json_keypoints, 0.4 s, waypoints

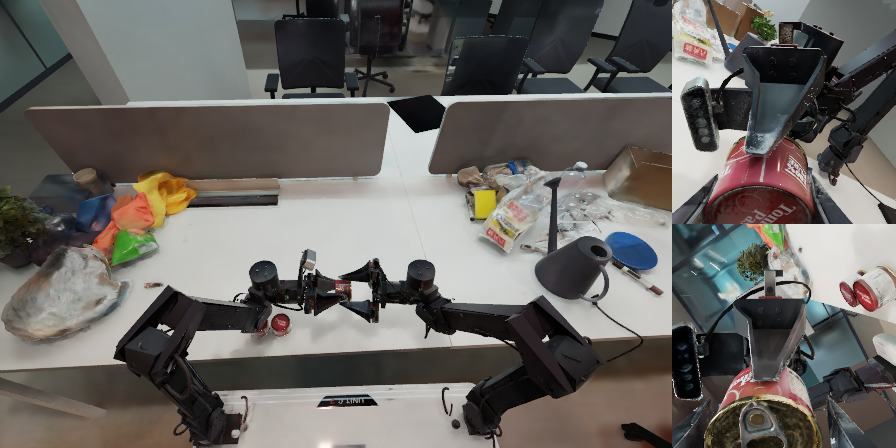R 247 -3 180, 11 99 -9, -51 -2 -86, 70. L 250 5 178, 1 -100 -1, -86 -2 52, 52. Camera -98 33 835, 65 -3 -76, -3 -100 1
{"right": {"points": [234.6, -121.5, 190.7, 270.5, -1.8, 218.8, 224.5, -3.5, 141.7]}, "left": {"points": [248.3, 125.2, 179.5, 219.0, 4.6, 196.5, 280.4, 5.9, 159.3]}}

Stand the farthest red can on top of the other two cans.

{"right": {"points": [235.7, -134.9, 190.7, 271.8, -15.0, 218.9, 225.0, -17.0, 141.2]}, "left": {"points": [245.7, 146.0, 179.2, 235.9, 25.6, 185.5, 262.0, 26.6, 168.2]}}
